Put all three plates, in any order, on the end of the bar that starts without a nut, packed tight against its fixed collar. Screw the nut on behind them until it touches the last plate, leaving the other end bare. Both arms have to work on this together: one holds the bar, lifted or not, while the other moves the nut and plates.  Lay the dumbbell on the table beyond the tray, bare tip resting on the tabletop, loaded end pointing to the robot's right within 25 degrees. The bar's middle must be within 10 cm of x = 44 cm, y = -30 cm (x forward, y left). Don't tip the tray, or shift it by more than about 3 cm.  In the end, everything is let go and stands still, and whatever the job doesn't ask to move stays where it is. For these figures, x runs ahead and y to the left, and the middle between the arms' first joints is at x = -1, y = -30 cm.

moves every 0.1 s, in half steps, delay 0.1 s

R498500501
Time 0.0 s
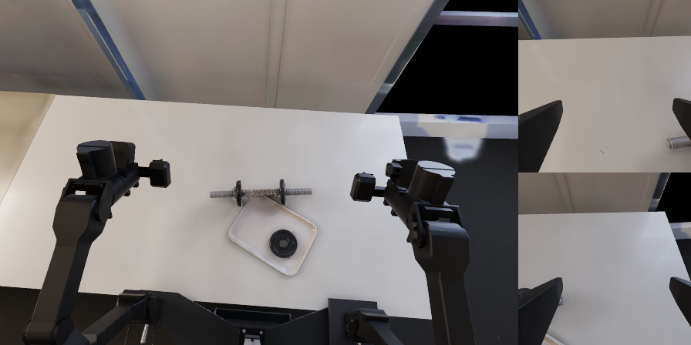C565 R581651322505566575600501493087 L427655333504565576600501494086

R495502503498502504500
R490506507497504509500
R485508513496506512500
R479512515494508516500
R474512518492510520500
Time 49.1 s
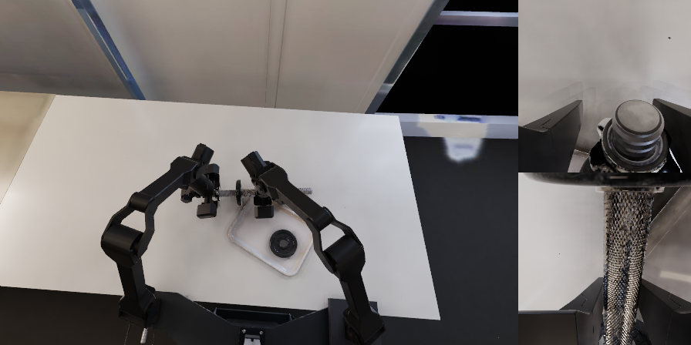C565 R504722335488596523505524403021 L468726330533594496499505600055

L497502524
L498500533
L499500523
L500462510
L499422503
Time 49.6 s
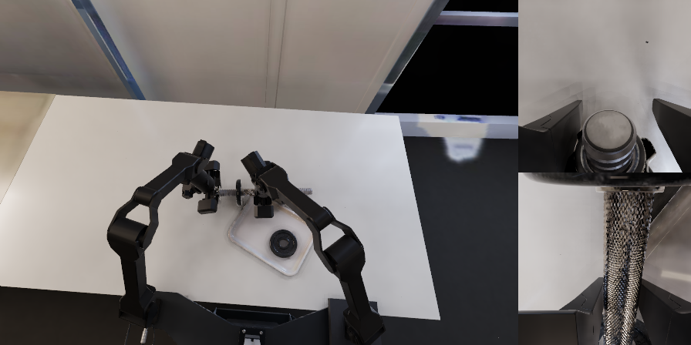C565 R504722335488596524504524403021 L468726334533594495499506600055

L499440491
L498476480
L497502471
L500502478
L500512490
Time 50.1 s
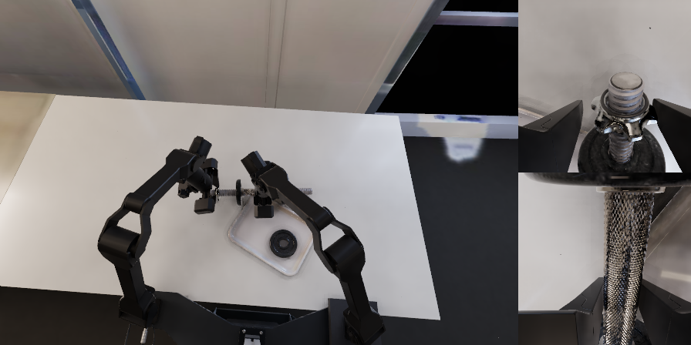C565 R504722335488596523505524403021 L468717331533594496499505600055

L501524497
L499532498
L498532497
L501532497
L499532498
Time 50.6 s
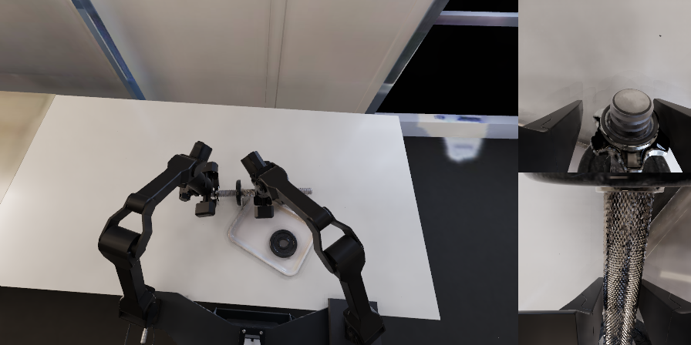C565 R504722335488596523505524403021 L468722330533594496499504600055

L499524498
L498512511
L499504523
L500500532
L499500523
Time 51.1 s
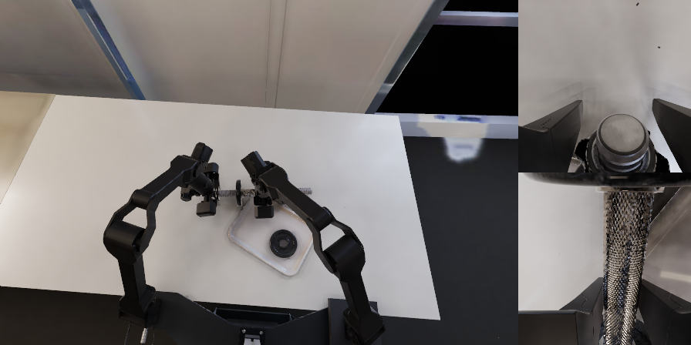C565 R504722335488596523505524403021 L468726332533594496498505600055

L500462510
L498422504
L498438494
L499474481
L499502471
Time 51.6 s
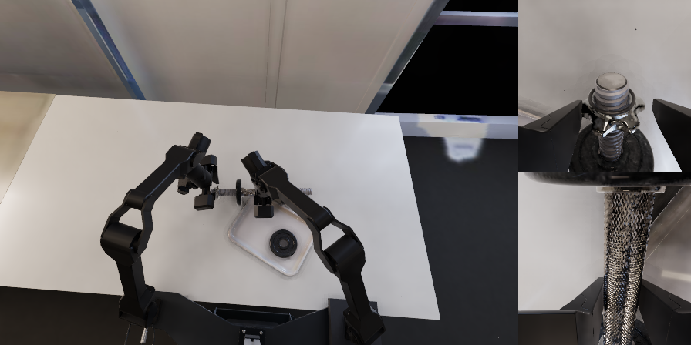C565 R504722335488596524504524403021 L467716333533594496499505600055

L500502476
L500512490
L499524496
L499530496
L499532498
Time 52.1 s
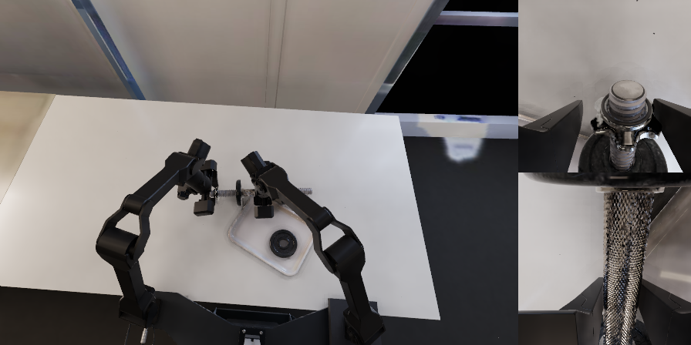C565 R504722335488596523505524403021 L467719330533594497499504600055

L499534498
L499532498
L499526498
L500512510
L499504523
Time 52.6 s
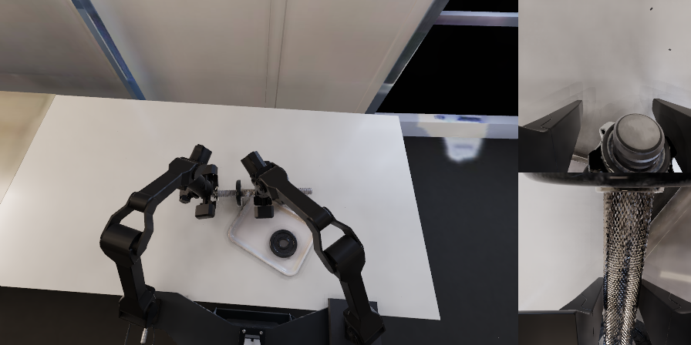C565 R504722335488597523505524403021 L467726330533594496499505600055

L500500532
L499500523
L500462510
L498422504
L498438494
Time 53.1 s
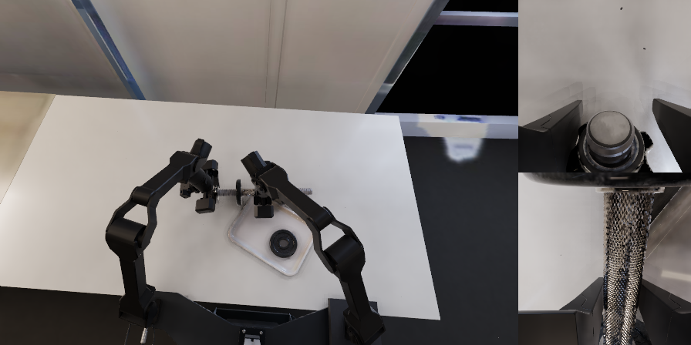C565 R504722335488596524504524403021 L467723334533594494499507600055

L499476481
L499502471
L498502477
L499510491
L499524496
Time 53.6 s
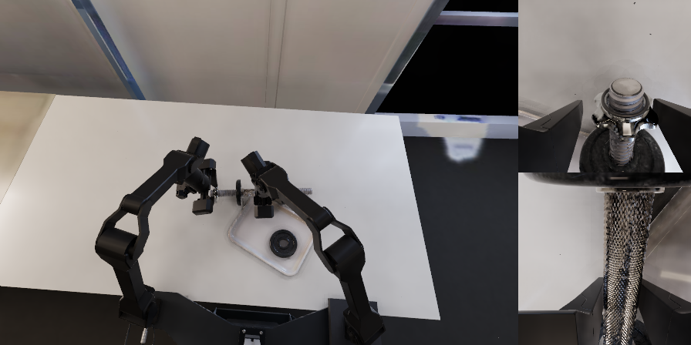C565 R504722335488596523505524403021 L467717330533594496499504600055

L499530496
L499532498
L500532500
L499532498
L499524498
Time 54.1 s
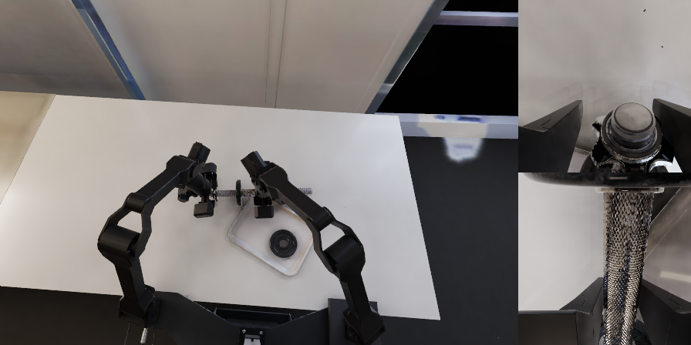C565 R504722335488596523505524403021 L466724330533594496499505600055

L500512510
L499504523
L497500531
L499500523
L501460512
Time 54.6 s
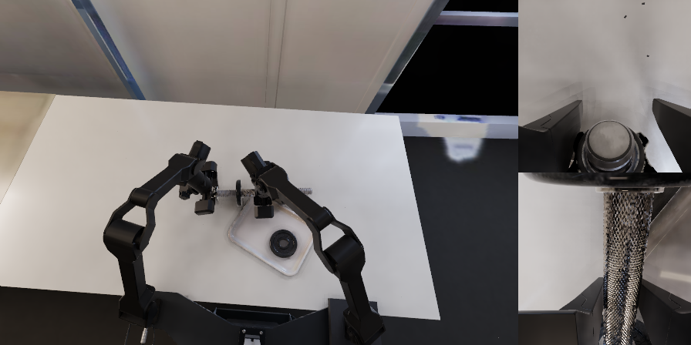C565 R504722335488596524504524403021 L466726334533594495499506600055

L499422503
L499438503
L498476497
L498500494
L499502491
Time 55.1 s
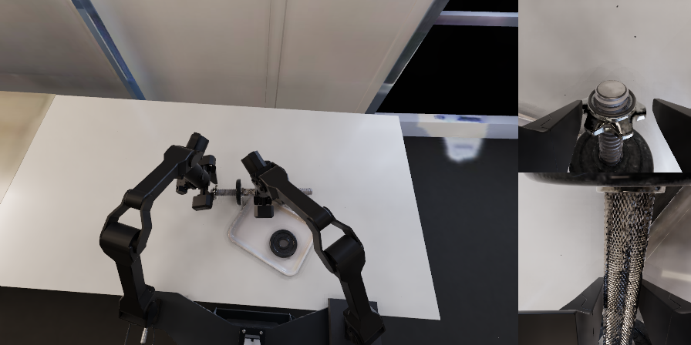C565 R504722335488596524504524403021 L466717333533594495499505600055

L499500491
L500500493
L499500496
hold
hold
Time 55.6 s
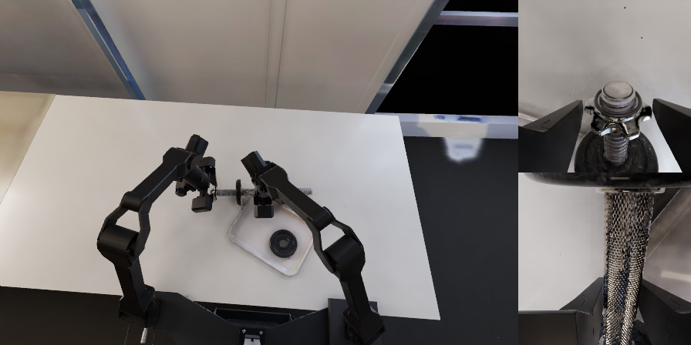C565 R504722335488596524504524403021 L466717332533594496499505600055

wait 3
L503500491501500497500
L508502480
L506514484
L503524493
L501532497
L501532497
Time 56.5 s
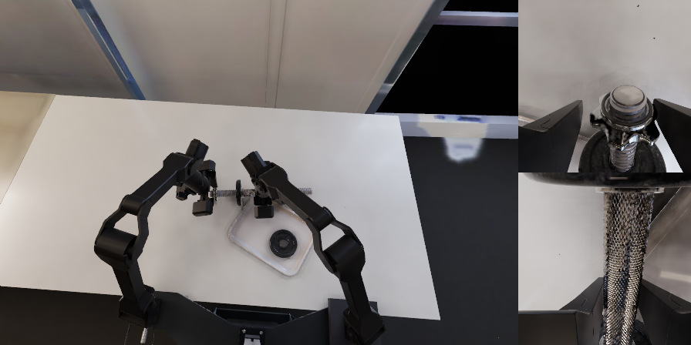C565 R504722335488597523505524403021 L466719330534594497498504600055

L499532498
L500524500
L500514510
L500504522
L501500529
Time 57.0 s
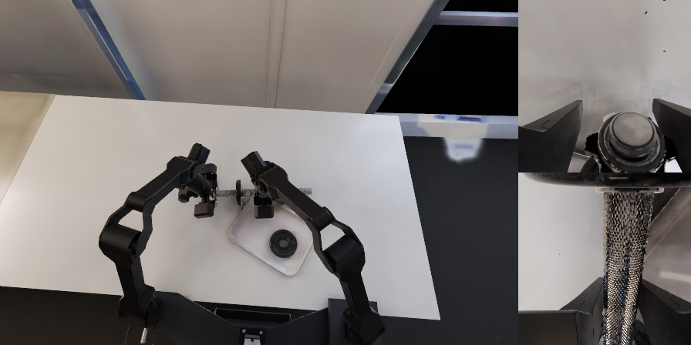C565 R504722335488597523505524403021 L466725331534594496498505600055

L500500522
L500468510
L501436504
L499450491
L498480480
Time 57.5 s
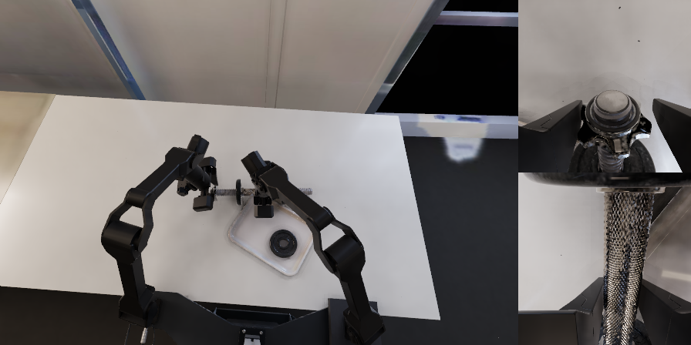C565 R504722335488596524504524403021 L466718334534594495499506600055

L499502471
L501502477
L500512490
L501524497
L502530499
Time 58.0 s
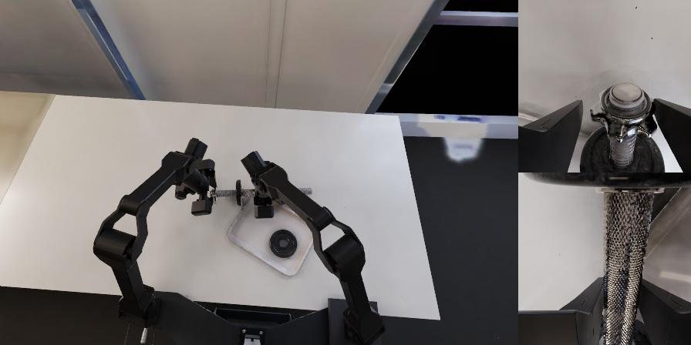C565 R504722335488597523505524403021 L466718330534594497499504600055

L501532497
L501532497
L501526497
L500514510
L499504523
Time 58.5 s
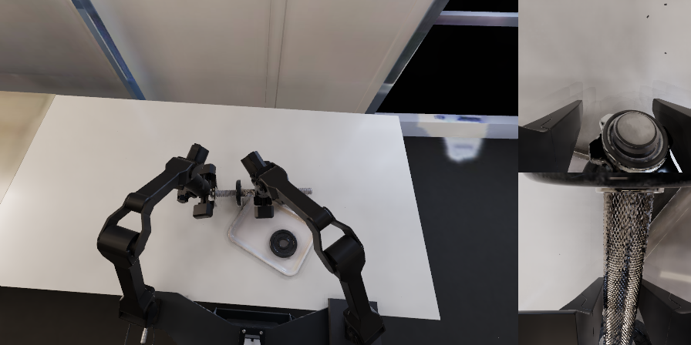C565 R504722335488597523505524403021 L466725330534594496499505600055

L500498532
L500500524
L501468509
L498434504
L499448491
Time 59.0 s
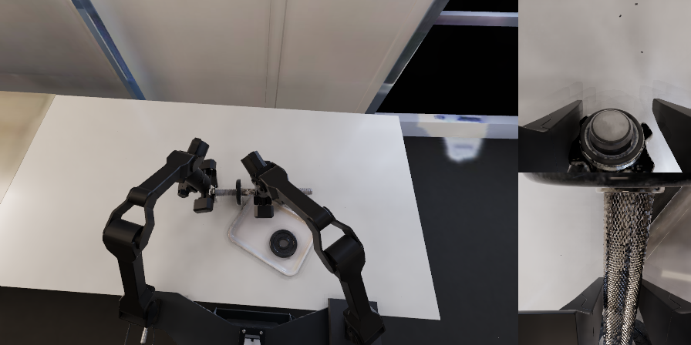C565 R504722335488596524504524403021 L466722334534594495499506600055

L500480478
L499502471
L501502477
L500510490
L501524497
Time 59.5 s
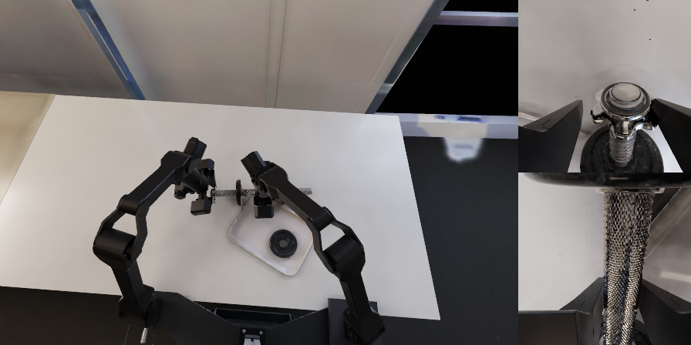C565 R504722335488596523505524403021 L465717330534594497499504600055

L502532499
L501534497
L499532498
L499524498
L500512510
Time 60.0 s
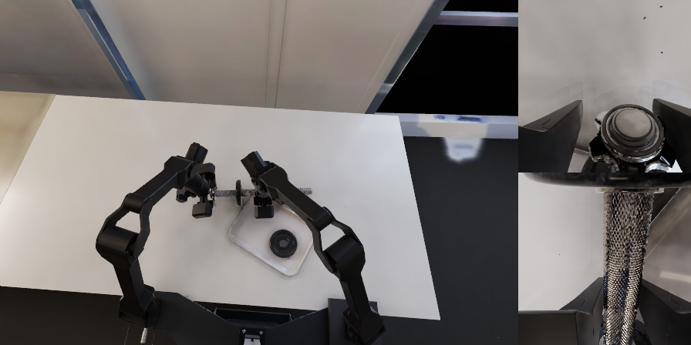C565 R504722335488597523505524403021 L465724329534594496499505600055

L500504524
L500500532
L500500522
L498468508
L499434503
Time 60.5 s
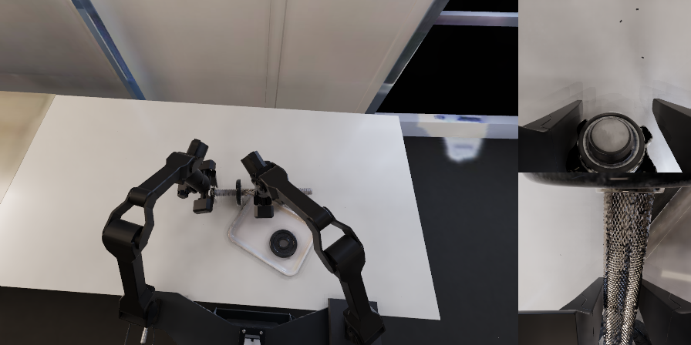C565 R504722335488596524504524403021 L465724333534594495499506600055

L499448491
L501480480
L499502471
L500502478
L500512490
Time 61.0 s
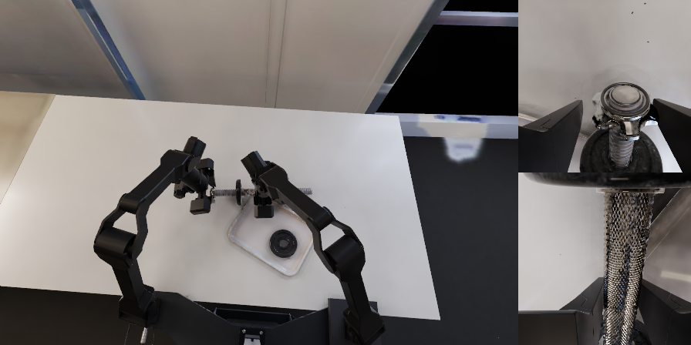C565 R504722335488596523505524403021 L465717330534594496499505600055

L501524497
L501532497
L500532500
L501532497
L499524498
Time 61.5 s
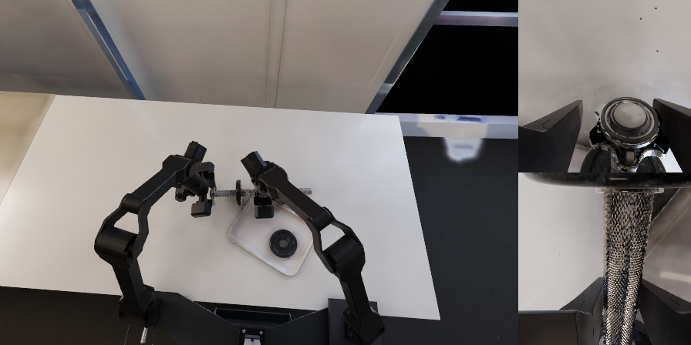C565 R504722335488597523505524403021 L465722330534594497499504600055

L500512510
L500504524
L500500532
L499500523
L500468510
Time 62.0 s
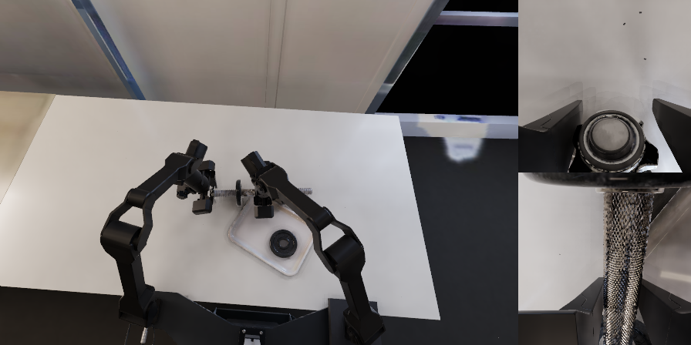C565 R504722335488596523504524403021 L465725333534594496499505600055

L499436503
L500450493
L499480481
L499500471
L501502477
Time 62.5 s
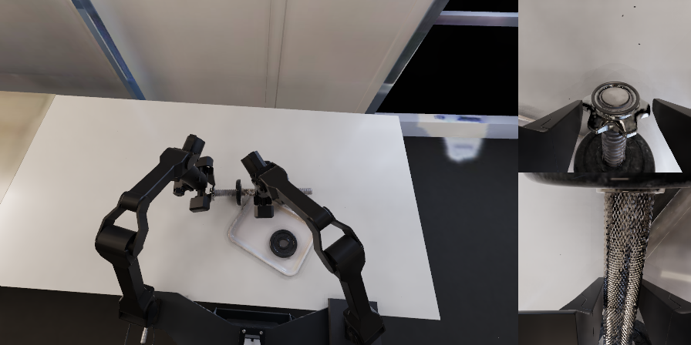C565 R504722335488596523504524403021 L464717332534594496499505600055

L500512490
L501524497
L502530499
L501532497
L501532497
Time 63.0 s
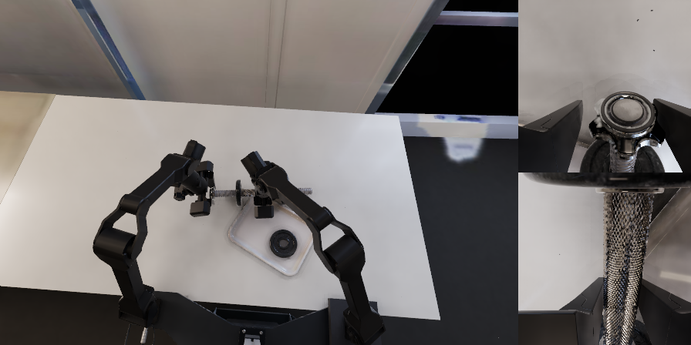C565 R504722335488597523505524403021 L464721330534594497499504600055

L501526497
L501512512
L499504523
L500500532
L500500522
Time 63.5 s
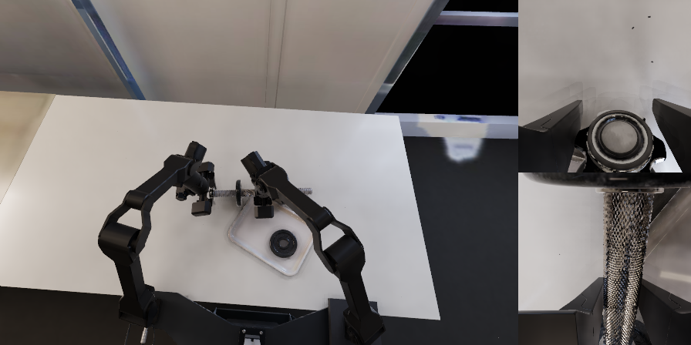C565 R504722335488597523505524403021 L464725332534594496498505600055

L501468509
L499434503
L500448493
L499478481
L499502471
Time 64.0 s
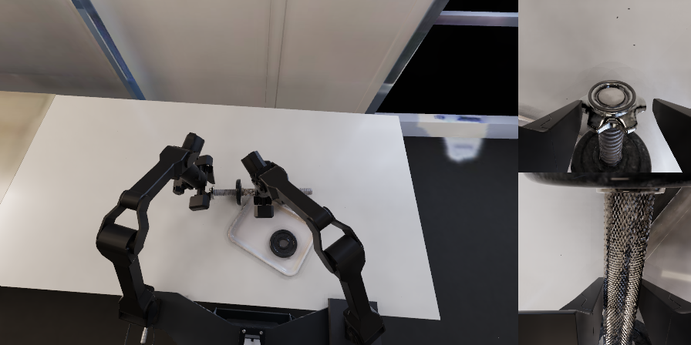C565 R504722335488596524504524403021 L464716333534594496499505600055

L501502477
L502512489
L501524497
L502530499
L501532497
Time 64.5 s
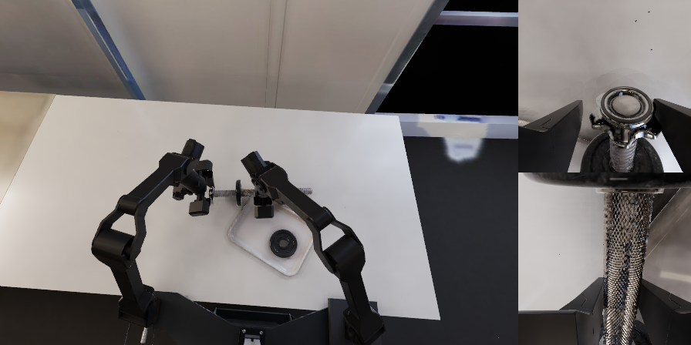C565 R504722335488597523505524403021 L464719330534594497499504600055

L499532498
L500526500
L500514510
L500502522
L501500529
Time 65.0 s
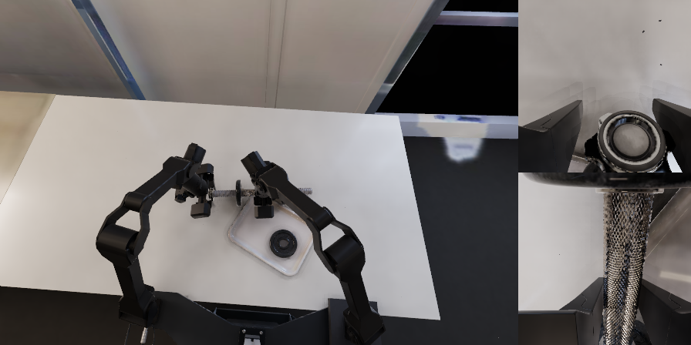C565 R504722335488597523505524403021 L464725331534594496498505600055

L500500524
L500468510
L499434506
L500448500
L499480496
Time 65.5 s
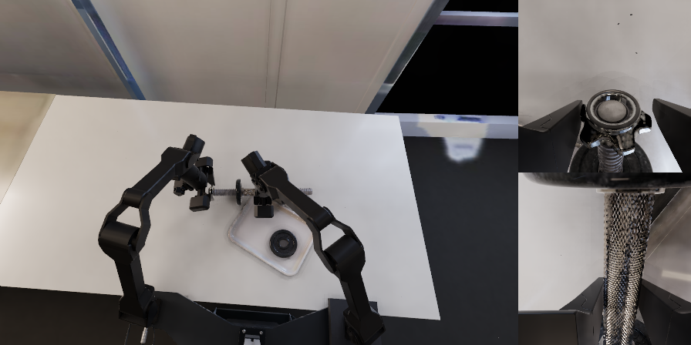C565 R504722335488596524504524403021 L464718334534594495499506600055

L500500493
L502502492
L500500490
L500500493
hold
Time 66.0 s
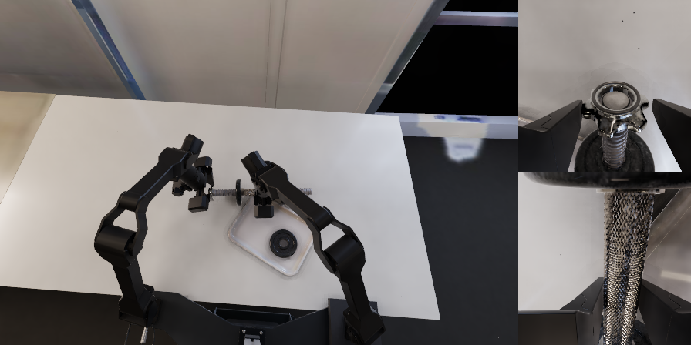C565 R504722335488596523504524403021 L463717332534594496499505600055

hold
hold
hold
L500488500500500500531
L500476500500500500531
L500468500500500500518
